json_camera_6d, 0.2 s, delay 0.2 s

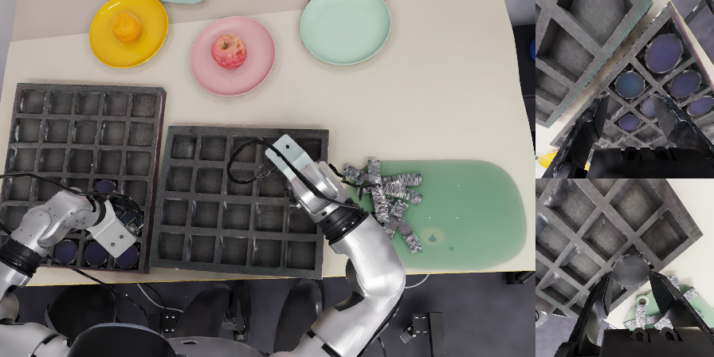R 65 10 813, -6 2 100, 75 -66 6, 48. L -286 82 862, 17 23 96, -75 67 -3, 57. Camera 867, -16 -22 -96
{"right": {"position": [0.065, 0.010, 0.813], "rotation": [-0.661, -0.750, -0.027, 0.748, -0.661, 0.058], "gripper": 0.048}, "left": {"position": [-0.286, 0.082, 0.862], "rotation": [0.644, 0.711, -0.284, -0.746, 0.665, -0.026], "gripper": 0.057}}

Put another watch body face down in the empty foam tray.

{"right": {"position": [0.070, 0.009, 0.820], "rotation": [-0.648, -0.761, -0.024, 0.760, -0.649, 0.038], "gripper": 0.037}, "left": {"position": [-0.287, 0.085, 0.874], "rotation": [0.651, 0.706, -0.278, -0.741, 0.671, -0.031], "gripper": 0.058}}
